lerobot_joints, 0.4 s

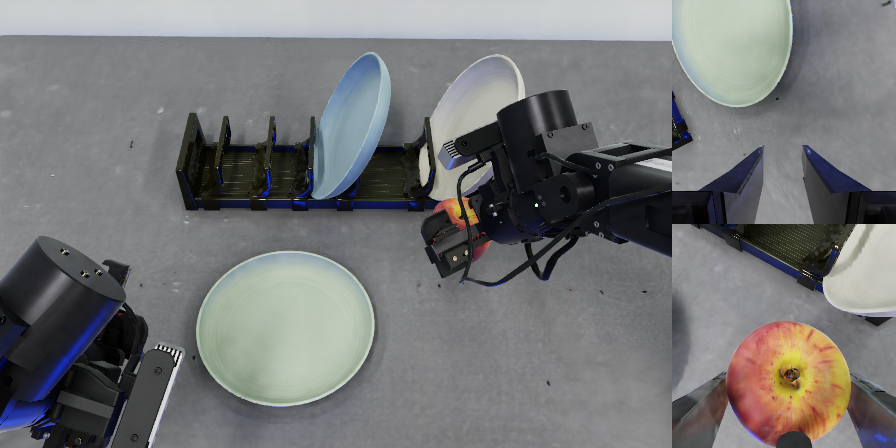R joints 19 97 65 -23 -7 -10, 400 -141 91, 47 30 -83, 52 -85 -1, 69. L joints -43 56 46 -53 -14 69, 198 172 141, 47 -14 -87, -82 28 -49, 24. Camera -40 -10 630, 64 1 -77, 2 -100 0
{"right_j1.pos": 19.0, "right_j2.pos": 97.4, "right_j3.pos": 64.8, "right_j4.pos": -22.7, "right_j5.pos": -7.0, "right_j6.pos": -10.1, "right_grip.pos": 76, "left_j1.pos": -43.2, "left_j2.pos": 55.7, "left_j3.pos": 46.2, "left_j4.pos": -52.9, "left_j5.pos": -13.8, "left_j6.pos": 68.9, "left_grip.pos": 26}

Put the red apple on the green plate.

{"right_j1.pos": 19.0, "right_j2.pos": 97.4, "right_j3.pos": 64.9, "right_j4.pos": -22.8, "right_j5.pos": -6.9, "right_j6.pos": -10.1, "right_grip.pos": 57, "left_j1.pos": -43.1, "left_j2.pos": 55.4, "left_j3.pos": 46.5, "left_j4.pos": -53.5, "left_j5.pos": -12.6, "left_j6.pos": 69.5, "left_grip.pos": 28}
